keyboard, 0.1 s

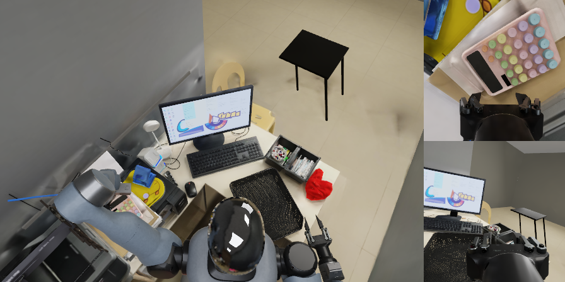R 408 1120 302, -9 21 97, 97 -20 13, 44. L -498 1184 367, -34 94 -5, 16 0 -99, 76. Camera 1400, -1 85 53, 100 1 0

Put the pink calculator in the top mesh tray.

L> d4 f1 w1
